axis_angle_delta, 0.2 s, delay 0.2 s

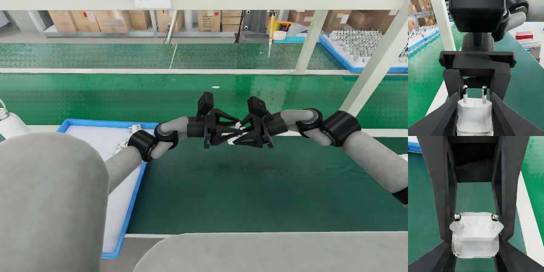R 463 -34 118, 7 86 -50, 99 -1 13, 35. L 458 -31 161, 3 -100 -4, -99 -2 -13, 33. Base. Camera 64 59 539, 69 0 -72, -1 -100 -1

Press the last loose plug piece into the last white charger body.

right position: -0.1 0.1 0.2; rotation: 0.81 -0.28 0.52 0.3; gripper: 0.0
left position: -0.4 -0.1 -0.1; rotation: -0.33 0.53 -0.78 0.2; gripper: 0.0
